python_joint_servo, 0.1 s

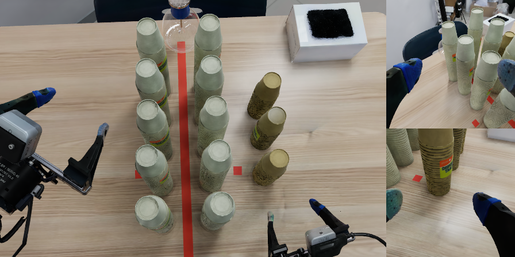R joints -38 28 -7 81 18 5 34, 195 -204 91, 93 22 -31, 23 -97 0, 78. L joints 12 -58 -4 124 -55 -10 20, 320 137 337, 80 -55 -23, -58 -81 -8, 84. Camera 131 -12 818, 31 -2 -95, -5 -100 0
right.servo_j([-0.667, 0.489, -0.126, 1.415, 0.317, 0.095, 0.589])
right.gripper.move(0.078)
left.servo_j([0.203, -1.015, -0.068, 2.163, -0.955, -0.169, 0.351])
left.gripper.move(0.084)

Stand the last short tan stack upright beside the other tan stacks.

finish()
